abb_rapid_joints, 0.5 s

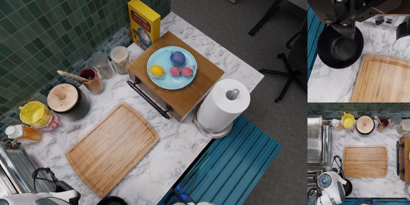R joints 14 -13 16 -146 10 126 99, 334 221 164, -15 3 -99, 96 26 -13, 85. Camera 226 -72 943, 25 -25 -93, -72 -69 0
MoveAbsJ [13.7,-12.7,16.2,-146.5,10.5,126.4,98.6], vmax, fine, tool0;
g_MoveTo 84.8;

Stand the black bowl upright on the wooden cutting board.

MoveAbsJ [12.9,-11.0,17.5,-149.2,8.6,128.5,109.3], vmax, fine, tool0;
g_MoveTo 84.5;
